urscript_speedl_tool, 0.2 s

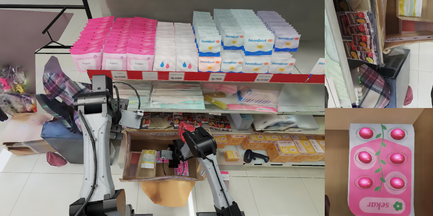R 64 1065 448, -43 86 28, -1 -31 95, 98. L -149 533 367, 8 91 41, -11 42 -90, 98. Camera 1268, 2 77 63, 100 -2 0

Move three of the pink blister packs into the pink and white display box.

speedl(in_tool([0.002, -0.005, 0.014, 0.00, 0.00, 0.00]), a=5) # right
rq_move(2) # right
speedl(in_tool([0.000, 0.000, 0.000, 0.00, 0.00, 0.00]), a=5) # left
rq_move(0) # left
